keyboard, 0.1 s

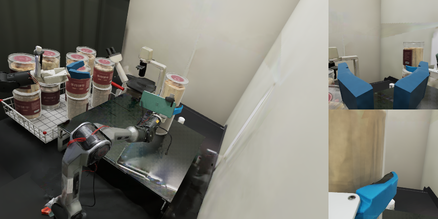R 162 454 836, 33 -10 94, 94 1 -33, 108. L -253 378 799, 84 -30 46, 48 -1 -88, 119. Camera 800, 15 51 85, 96 -29 0

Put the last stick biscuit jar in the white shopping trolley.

R> a14 w4 q1 x23
